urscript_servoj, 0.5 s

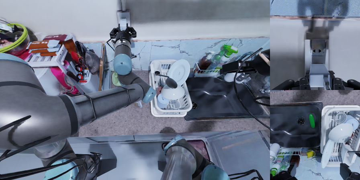R joints 44 -127 110 -95 -71 -41, 371 -371 444, 49 -3 -87, 2 100 -2, 88. L joints 45 -70 105 -215 -40 0, 691 89 454, 100 8 0, -8 100 0, 39. Camera 75 -2 772, 53 3 -85, 3 -100 -2
servoj([0.7673, -2.2218, 1.9155, -1.6620, -1.2328, -0.7205]) # right
rq_move(0) # right
servoj([0.7875, -1.2164, 1.8329, -3.7575, -0.7067, 0.0018]) # left
rq_move(141) # left

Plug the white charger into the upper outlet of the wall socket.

servoj([0.7965, -1.2052, 1.8180, -3.7519, -0.7146, 0.0020]) # left
rq_move(253) # left
